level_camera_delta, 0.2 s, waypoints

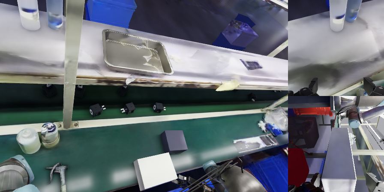R 567 910 193, -95 7 31, -7 -100 2, 87. L -344 386 405, 6 88 46, 100 -3 -9, 88. Camera 949, 30 74 60, 93 -38 0

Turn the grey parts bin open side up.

R492498502502500506460
